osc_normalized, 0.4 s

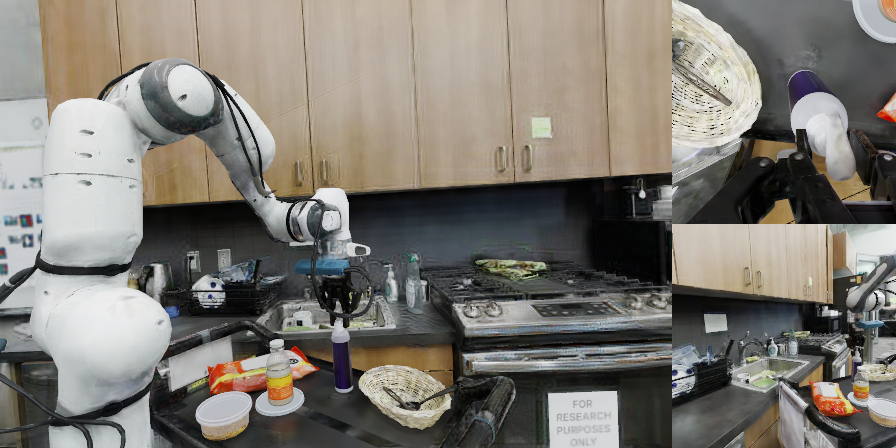R 532 -8 175, -2 0 -100, -7 100 1, 35. Camera -174 -537 459, 81 59 -3, 59 -81 -7

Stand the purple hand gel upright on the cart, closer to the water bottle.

[0.000, -0.003, 0.179, -0.001, -0.007, 0.001, -0.33]
